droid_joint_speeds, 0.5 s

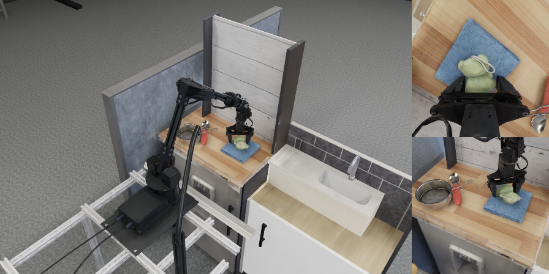R joints -5 27 10 5 53 -46, 356 -27 29, 1 0 -100, -60 80 0, 55. Camera -513 -596 902, 59 49 -64, 64 -77 0

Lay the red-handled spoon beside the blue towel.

[0.09, -0.28, -0.12, -0.03, 0.41, 0.13, 0.00]
